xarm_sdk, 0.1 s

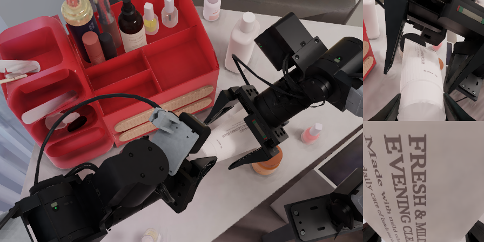R 142 -87 183, -19 79 -58, -94 -33 -13, 78. L 122 -44 215, 33 -77 -55, -83 -51 23, 37. Camera -39 24 829, 34 -8 -94, -23 -97 0
right.set_servo_cartesian([141.6, -87.4, 183.4, -167.2, 53.3, -60.5])
right.set_gripper_position(674)
left.set_servo_cartesian([122.1, -44.3, 214.5, 157.3, -53.5, -39.5])
left.set_gripper_position(323)

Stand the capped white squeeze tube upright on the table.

right.set_gripper_position(641)
left.set_servo_cartesian([122.2, -44.5, 214.2, 157.3, -53.5, -39.5])
left.set_gripper_position(0)
